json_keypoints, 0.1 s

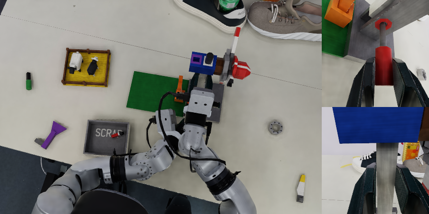R 409 -72 205, 99 9 9, 9 -100 0, 18. L 335 -80 50, 84 -33 -42, 8 -70 71, 18. Camera 79 -60 947, 28 8 -96, 27 -96 0
{"right": {"points": [289.6, -82.9, 194.7, 406.9, -52.9, 205.4, 410.4, -90.7, 205.4]}, "left": {"points": [233.5, -40.7, 100.9, 336.3, -93.5, 63.2, 333.2, -66.9, 36.6]}}

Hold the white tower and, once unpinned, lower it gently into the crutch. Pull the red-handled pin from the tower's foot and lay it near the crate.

{"right": {"points": [289.7, -83.2, 194.6, 407.4, -58.7, 205.4, 409.9, -85.3, 205.4]}, "left": {"points": [225.3, -41.7, 100.4, 327.7, -91.0, 59.5, 325.7, -72.0, 40.5]}}
